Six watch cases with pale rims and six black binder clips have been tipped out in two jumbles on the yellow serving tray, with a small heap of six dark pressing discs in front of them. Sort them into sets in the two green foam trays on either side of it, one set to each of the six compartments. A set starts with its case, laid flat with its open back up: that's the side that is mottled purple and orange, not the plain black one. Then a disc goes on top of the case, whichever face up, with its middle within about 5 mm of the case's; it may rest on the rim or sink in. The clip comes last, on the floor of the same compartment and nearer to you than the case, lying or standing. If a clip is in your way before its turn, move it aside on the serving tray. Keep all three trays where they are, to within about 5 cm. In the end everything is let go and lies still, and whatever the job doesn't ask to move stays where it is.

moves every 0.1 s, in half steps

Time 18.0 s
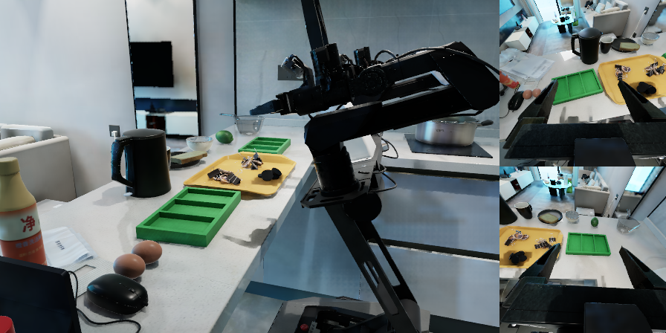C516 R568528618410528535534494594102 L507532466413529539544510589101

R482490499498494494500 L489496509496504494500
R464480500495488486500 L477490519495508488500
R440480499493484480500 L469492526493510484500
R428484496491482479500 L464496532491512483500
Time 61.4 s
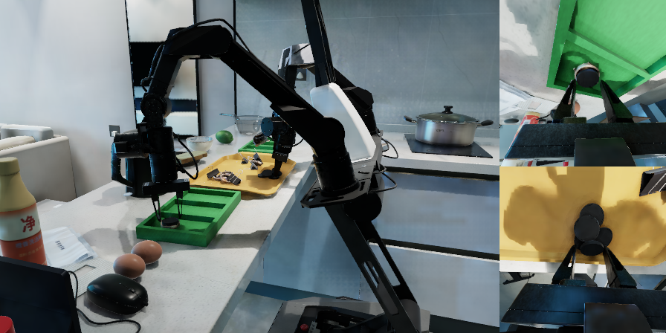C516 R524595545483597517520486597040 L456592443507599487597496522043

R498502504500500500486 L502502504500500500506
R498502504500500500492 L500500504
R498502504500500500492 L500500504
R496500504500500500492 L500500504
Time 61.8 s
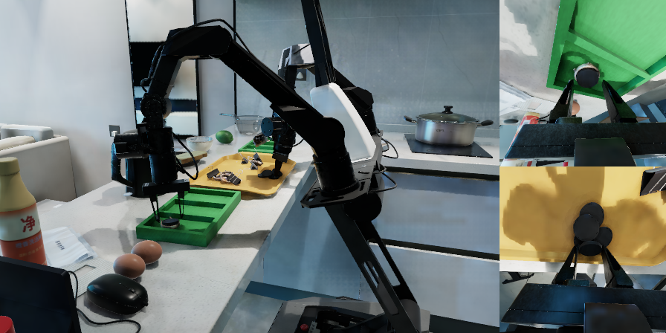C516 R524595546483597517520486597037 L456592444507599487597496522047

R496492504 L500492504
R496484504 L500484504
R498474502 L500472502
R498462500 L496464502
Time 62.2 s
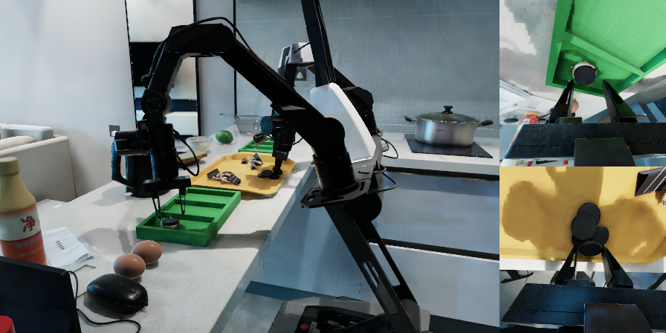C516 R524594547485597518520485597037 L457590444509599487597494522047

R498460498 L494464500
R498464496 L494468500
R500478494 L496480500
R500490494 L496490498
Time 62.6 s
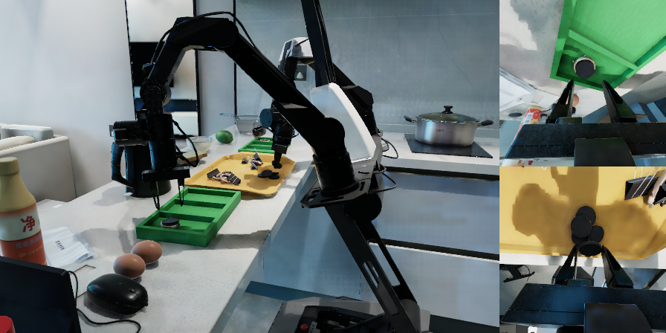C516 R523588547484597518520486597037 L456585445508599487597495522047

R502494496 L498496498
R502494496
R502496496
R502496496
R500496498
hold
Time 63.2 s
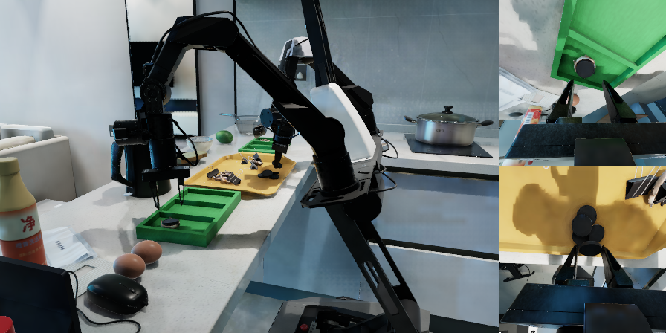C516 R524588546484597517520486597037 L456585444508599487597495522047

hold
hold
hold
R499498516500496498490 L505500510502504502500
R498496530500494496490 L509500523502508502500
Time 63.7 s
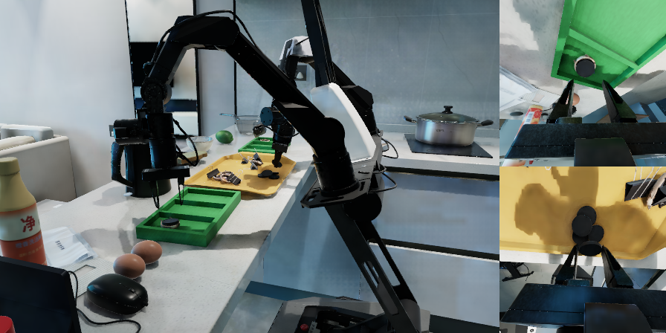C516 R524587547484597517518486597037 L456584445507599487598496521047

R495494556502490494490 L516502537500512502500
R494496574504488492490 L519504549500514504500
R495498560502494494490 L518502539502510502500
R495496558502492492490 L518502539502510502500
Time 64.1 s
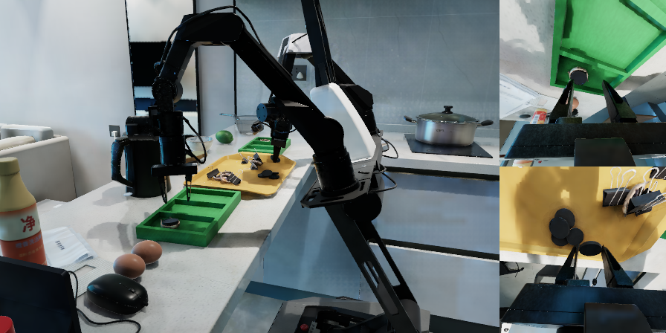C516 R523586558487597518508483598037 L459584452503599487599498513047

R494496568503486490490 L520504543500512504500
R494496580503488490490 L525504551500514504500
R494494582503490490490 L527502556502514504500
R494496582503488490490 L525502559502516506500
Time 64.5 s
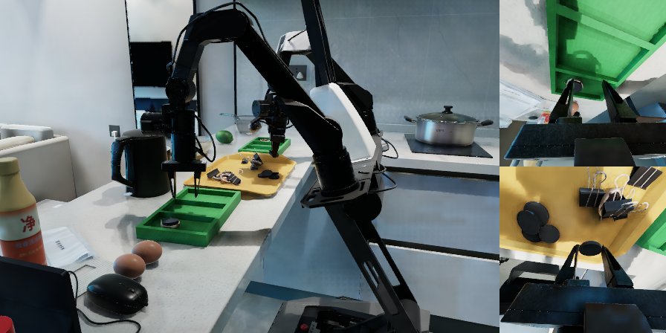C516 R522585572492598519495480598037 L462584461499599487600502505047

R494496580502488492490 L527504560500516506500
R494496580502490492490 L529504560500516504505
R496496580503488490490 L529504560500518504500
R494496582501488490490 L527504560500518506500
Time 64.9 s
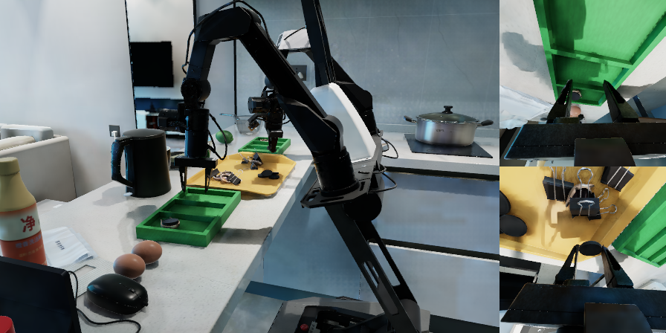C516 R521584587496598520483480596037 L467585471493599487600506494051

R496496582501488490490 L529504560500516506500
R496496582503490490490 L529504560500516504500
R498498582503490488490 L529504560500518504500
R498498582501488488490 L527504560500518506500
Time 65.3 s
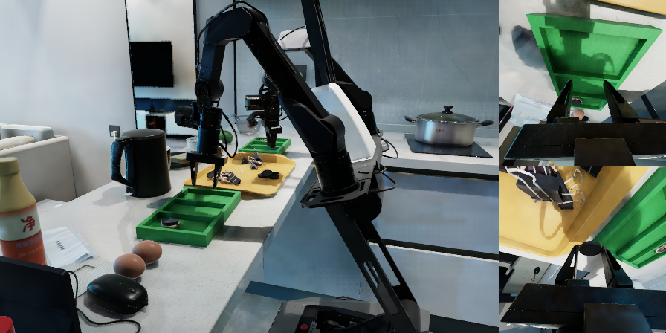C516 R521583602502598521470480593037 L471585482487598487598510483051

R496498582501488490490 L529504558498516506500
R494496580500488492490 L529506558498516504500
R496496580501488490490 L531506560498518504505
R496496582501488490490 L529508560498518504505
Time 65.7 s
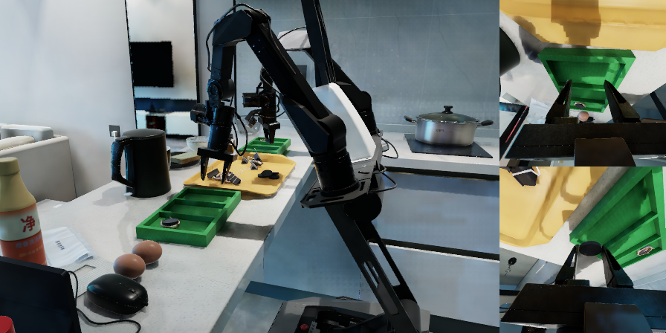C516 R520582616506597522458482589037 L476585493482598487595514472054

R496498582501490490490 L529506560498516504500
R496502580501490490490 L527504562498516506500
R498504580501488488490 L527504562498518506500
R498504580501488488490 L529506560498518504500
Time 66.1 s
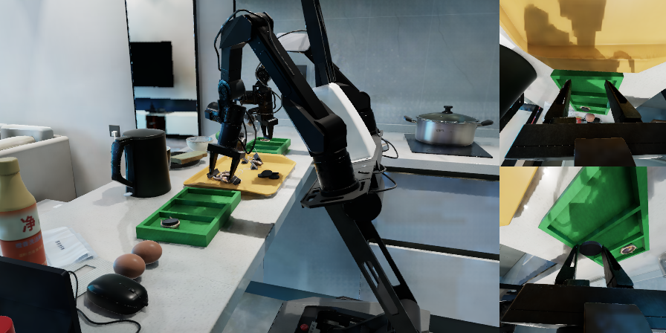C516 R518581631510597523447485584037 L480585504476596488591518462055

R498504580501488490490 L529506558496516504500
R498504580499488490490 L529506560496516506500
R500504580499488488490 L529504560498516506500
R498504582499488488490 L529504558498516504500
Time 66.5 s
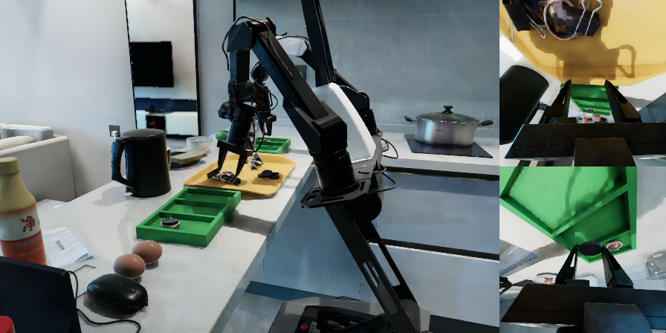C516 R518581646515596525437490577037 L484586514471595488586520452055

R498506580499488490490 L525504553496514504500
R498506578499490490490 L525506551496514504500
R501506550498496494490 L518506533498508502500
R500506544498496494490 L516504529498508502500
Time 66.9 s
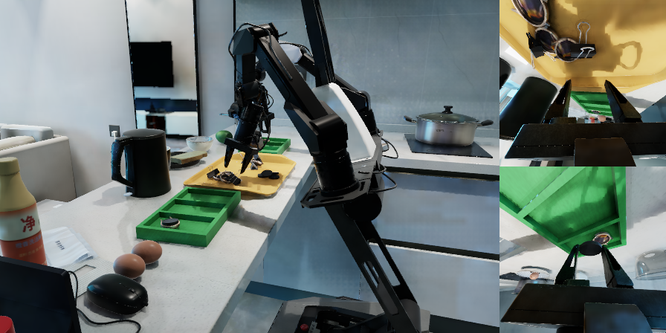C516 R517581658518595525431494572037 L488586522468594488581521446055

R500504542498492492490 L515502527498508504500
R500506546498494494490 L516504531498508502500
R502506538498496494490 L515504523498506502500
R502504532500496496490 L511504519
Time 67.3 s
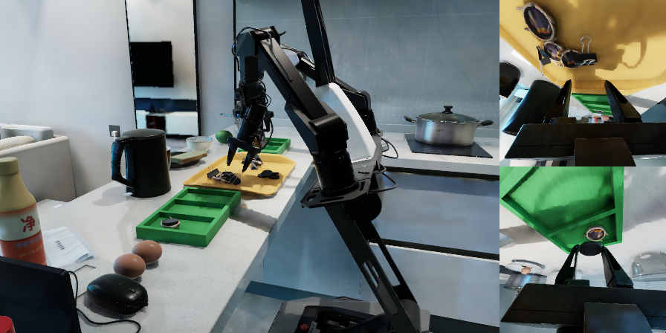C516 R516581665521594525427497569037 L489586527466593489579522442055

R501506526 L513504517498504500500
R503506522498498496490 L511502515498504502500
R503506520 L509502515
R503506520498498496490 L509504515498504500500
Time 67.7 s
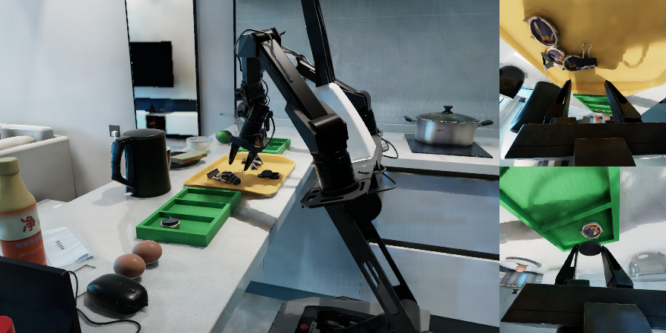C516 R516581669522594526426499567037 L490586529465593488577522441055

R505506520 L509504515
R505506518500498498490 L511504513498504502500
R505506510 L508504508
R504504506 L508504504
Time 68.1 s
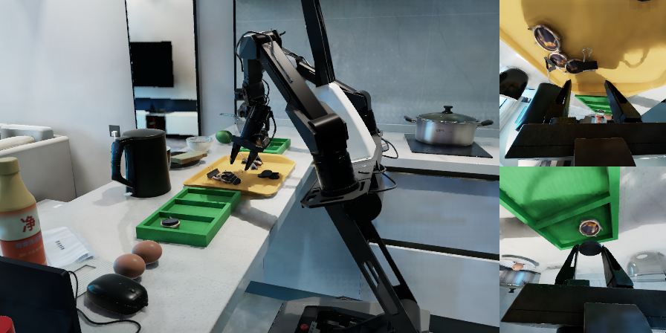C516 R516581671522594526425500566037 L491586531464592488576522439055

R504504504 L506502502
R504504504 L504502502
R504506504 L504502502
R504506504 L504502502
R504504502 L504502500
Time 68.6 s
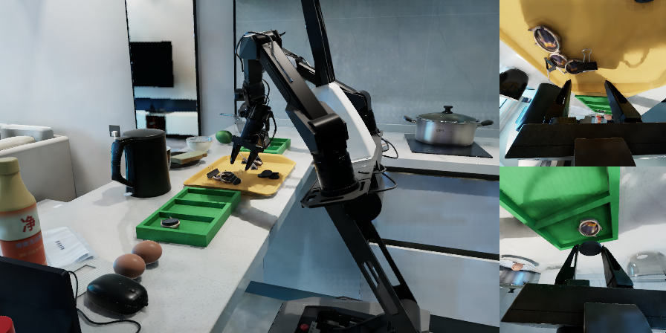C516 R516581671522594526425500566037 L491586531464592488576522439055

hold
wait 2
R500510500496500506490 L496516498
R500520498493498512490 L490532495500502498500
R504536498496500508490 L488542491
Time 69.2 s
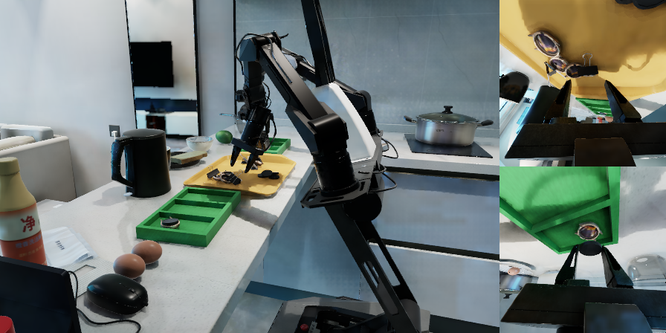C516 R516584671518595524424498565037 L491589531463592489575523438055

R504542498498500504490 L485544485
R500540496 L487534489
R502536494 L489528489
R500522496 L492518494
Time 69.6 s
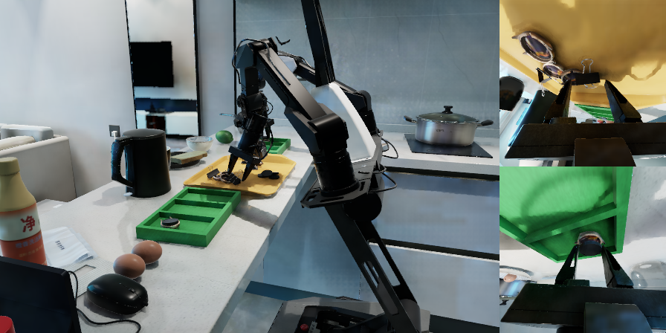C516 R517591671517596523424498565037 L489595530464592489575522438055

R498514496 L494512494
R496508496500500502514 L496506496498500498475
R496504496500500500510 L498504496498500500475
R498502496498500500506 L498504496500500500486
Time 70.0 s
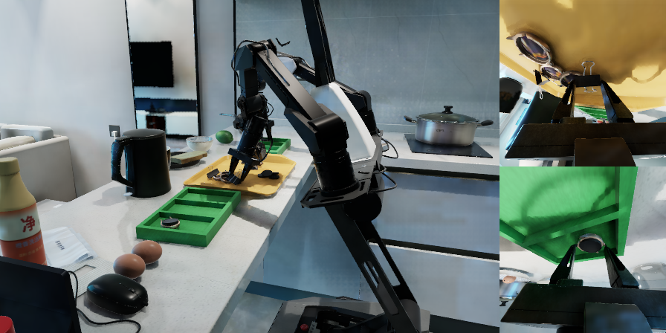C516 R517592671517596523424498565047 L488596530464593488575522438041

R498502496 L498502498500500500490
L498502496500500500490
R498502496 L498502496500500500490
R500494498 L498494496
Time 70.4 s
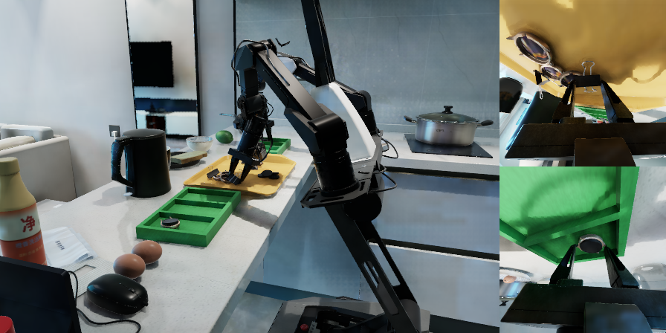C516 R517592671518596523424498565047 L488596530464592489575522438041

R500486498 L498484498
R498472500 L498472498
R496462502 L498462502
R494460502 L496460508
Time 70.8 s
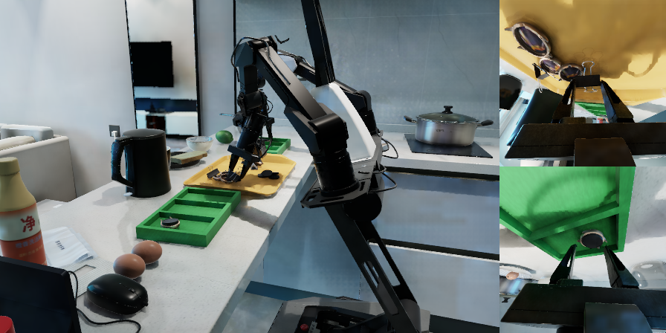C516 R517588670518596522424499565047 L488592528465593487575520438041

R496466502 L498464508
R498478500 L500478508
R498490500 L502488508
R498494500 L502494506
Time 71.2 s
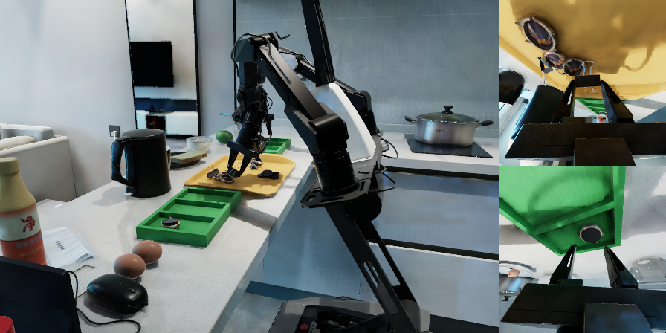C516 R517585670518596522424499565047 L488590529464593487576521438041

R498496500 L502494506
L502494506
L502494506
L500494506
L500496504
hold
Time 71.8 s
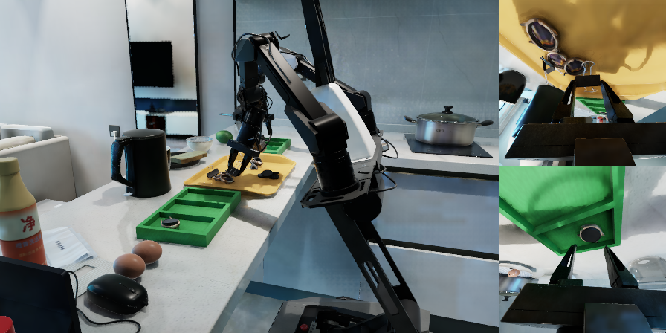C516 R517585670518596522424499565047 L488589529464593488576521438041

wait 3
R499498486502504502500 L497496484500494498490
R498498470502506504500 L494494470502490496490
R495496444500508508500 L487492445504482494490
R492496427499510510500 L482492427504476492490
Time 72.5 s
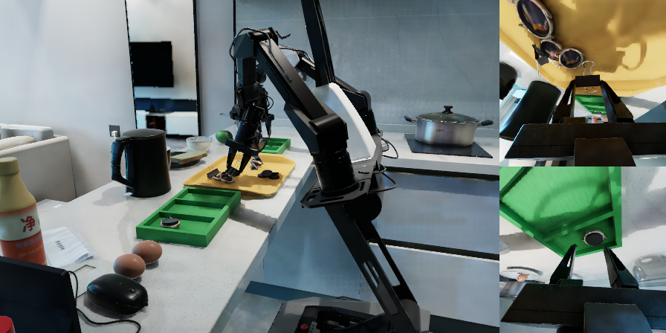C516 R516584664515596522429495570047 L487587523468594488581521445041

R495496442500506506500 L485494441502482494490
R493496444500506506500 L485494441502482496490
R494500434499512510500 L486496433504478494490
R492498421499510510500 L482496419504474492490
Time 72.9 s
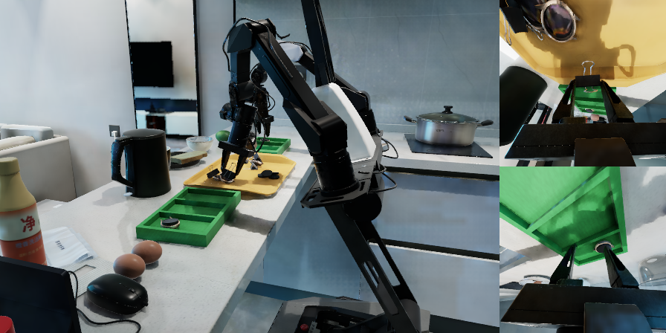C516 R515583652511597521436491576047 L484586512473595487588519457041

R492496419499510510504 L480496419504474492490
R492496421499510510500 L482498419502472492490
R494496422499510510500 L482500419502472494490
R494498422499510510500 L482500419502474494490
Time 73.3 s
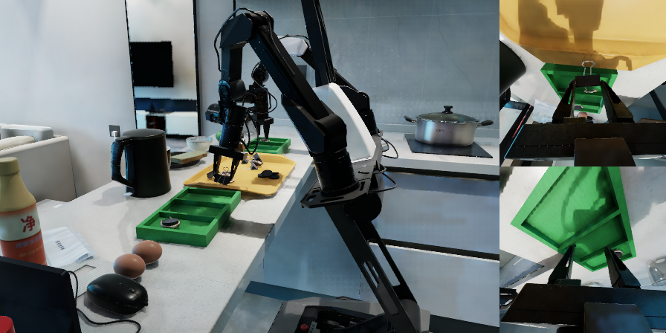C516 R513582637506598519444487582050 L481585497480597485595515474041

R494498422499510510500 L484502417502474492490
R494498422500510508500 L484502419500474492490
R492498421498510508505 L482502419500474494490
R492498419497510510505 L484502419500474494490
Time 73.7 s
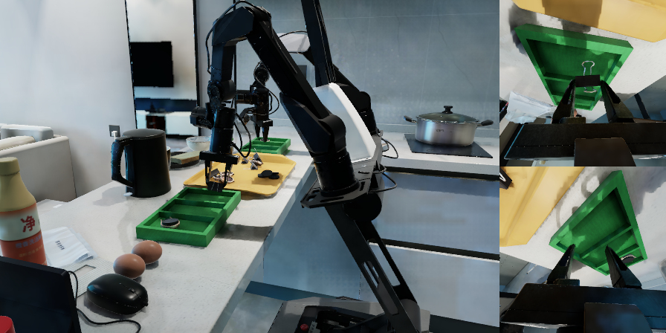C516 R512582622501598518453485587053 L478586483488598484599511491041

R492498421499510510500 L484504419500472494490
R494498422499510510500 L484504419500472494490
R492500421497510510500 L486504419498474492490
R494500422497510510500 L486502419498474492490
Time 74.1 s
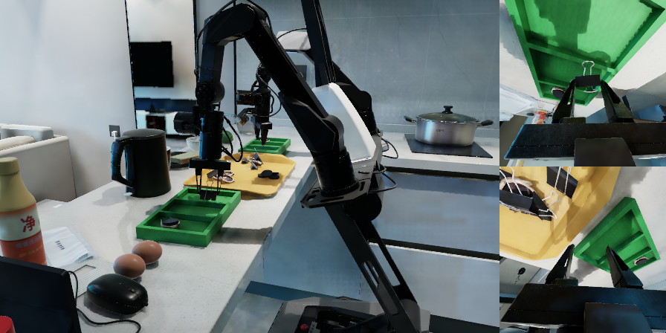C516 R510581607496599516464483592054 L475586468495598483599507508041

R492500421497510510500 L484502421498474494490
R494502420498510508500 L482504421498472494490
R494504422498510508500 L486504423498474492490
R499506450498504504500 L491504449498484496490
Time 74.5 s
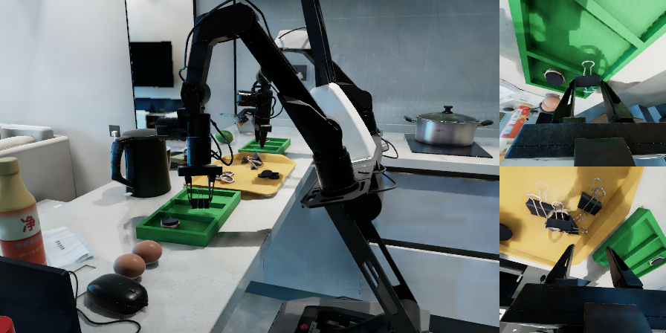C516 R510581593492599515472484595054 L472586454501598482597504525041

R496504458500504504500 L490504457498486496490
R494502460500508506500 L492504458498486496490
R496504454498504506500 L492504454498484496490
R498504462498502504500 L496504462500488496490
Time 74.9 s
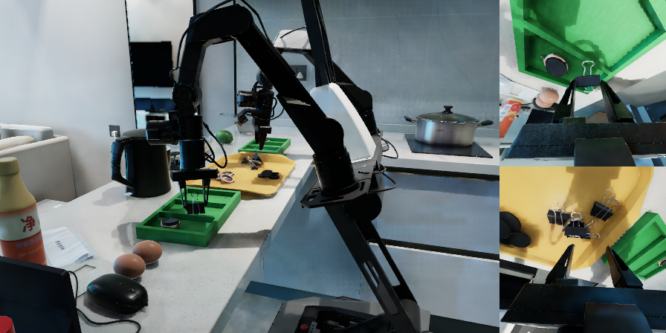C516 R509581586489598514477484596054 L470586447504598481594502533041

R498504470500504504500 L496504470500490496490
R497504476 L497502476498492496490
R499506478 L497502480498494498490
R499504482500502502500 L497504482500494498490
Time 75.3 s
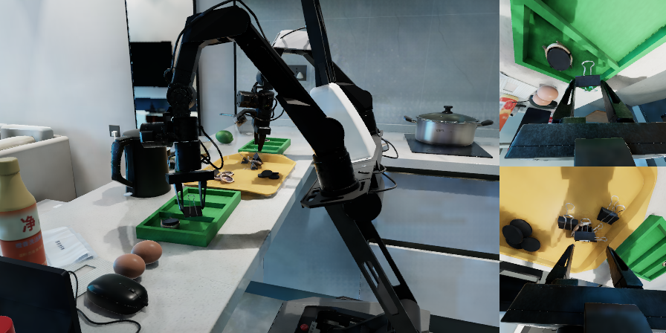C516 R508581581488598514480484597054 L469586443506598480593501538041

R501504484 L497504480500494498490
R501504484500502502500 L499504480500494498490
R499504484 L499502482
R501504490 L501502490
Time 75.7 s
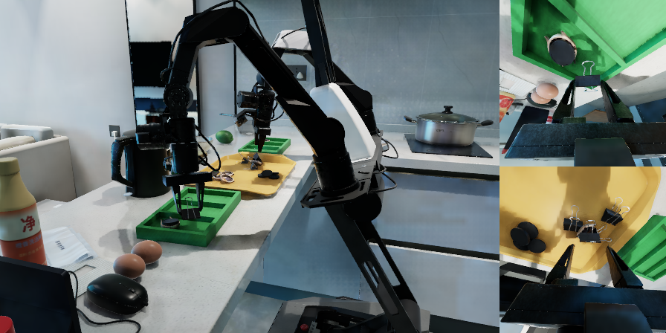C516 R508581579487598513481484597054 L468586440507598480592501540041

R500504494 L502502494
R502506498 L502504496
R502506498 L502504496
R502504498 L502504498
R500504498 L502502498
hold
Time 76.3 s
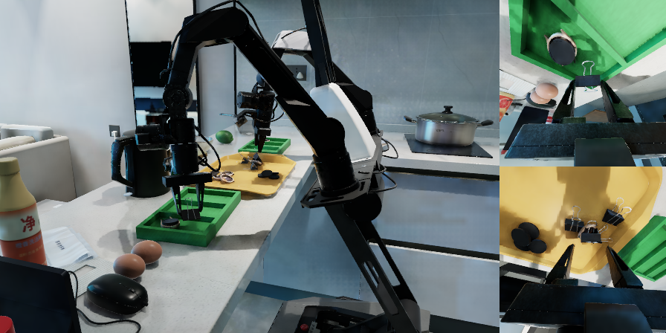C516 R508581578487598514481484597054 L468587440508598480591501540041

hold
hold
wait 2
R502512506 L504502502502494496490
R501524510 L506504502502488494490
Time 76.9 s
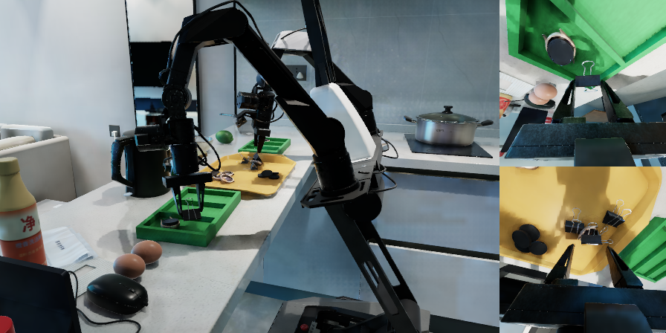C516 R507582578486598513481484597054 L469587440510598482591499542041

R501534512 L508508502504486494490
R501538514 L508510504504486492490
R499534512 L506522504504488494490
R499530510 L502532506502492496490
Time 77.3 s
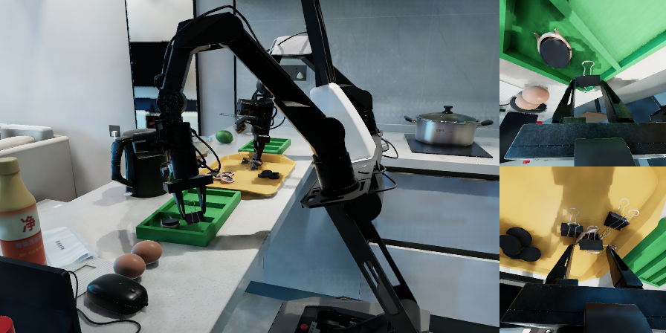C516 R507588579486598514481483597054 L470590441516598486586493550041

R500524508 L506534504
R500520506 L506530502
R500514506 L504518502
R500510506 L506512502
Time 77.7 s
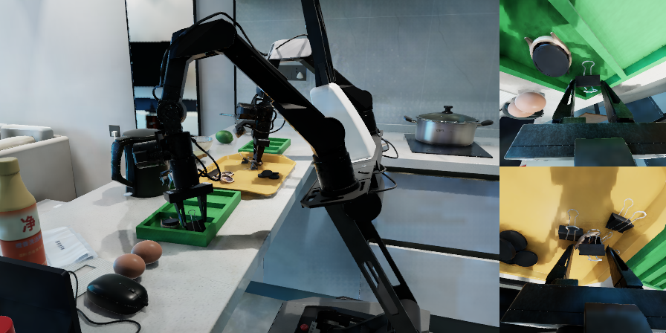C516 R507591580486598514481483597054 L471594440516598486586493551041

R500506504500500500477 L502506504500500500514
R502506504500500500477 L502504504500500500508
R502504504500498500486 L502504504
R502502504500498498491 L502502504
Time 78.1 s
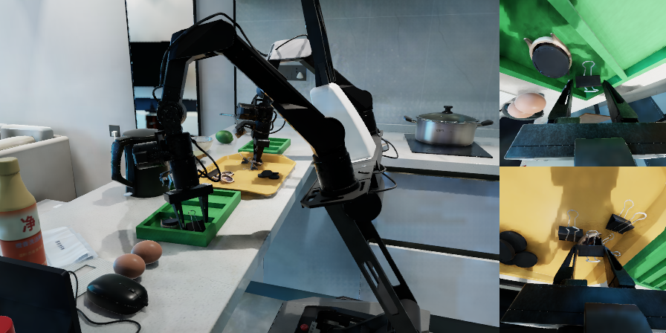C516 R506592580485598514481483597041 L471595441516598486586493551049

R502502504500500498491 L502502504
R502502504500500498491
R504496506 L502494500
R502486504 L502484500
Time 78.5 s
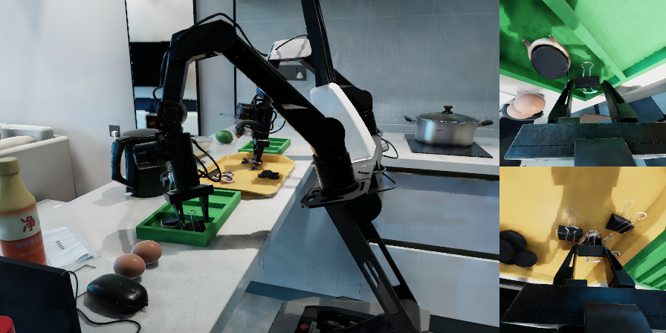C516 R507592580486598514480484597041 L471595441517598486586493551049

R500474504 L500472500
R496462500 L498462500
R492458498 L496464498
R492462498 L494468498
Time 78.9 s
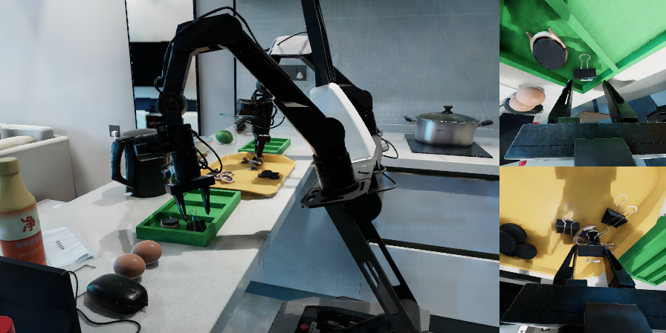C516 R508587581488598514480483597041 L472589441517597486586492551049

R496476496 L494480498
R496486494 L494488498
R496492494 L494494498
R496492496 L496496498
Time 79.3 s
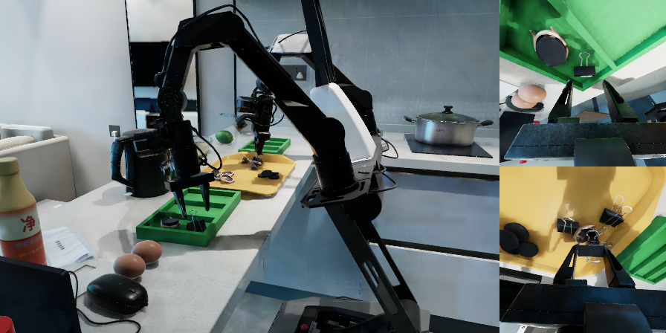C516 R508585581488598514480484597041 L472588442517598486586492551049

R496492496 L496496496
R498494496 L496496496
R498494496 L496496498
R498496498
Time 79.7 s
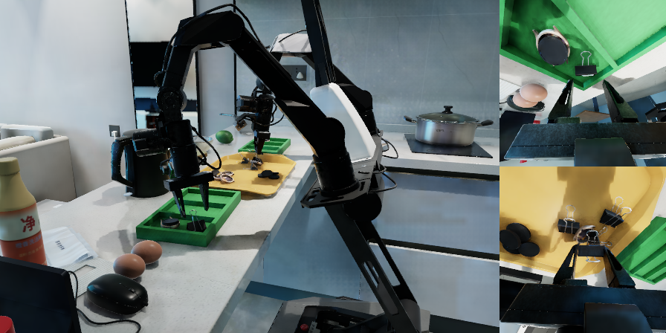C516 R507585581487598514480484597041 L471587441517598486586493551049

hold
hold
R503500514 L500486502
R508500528500500498490 L500470504
R515500551500500494490 L502474534502492508500
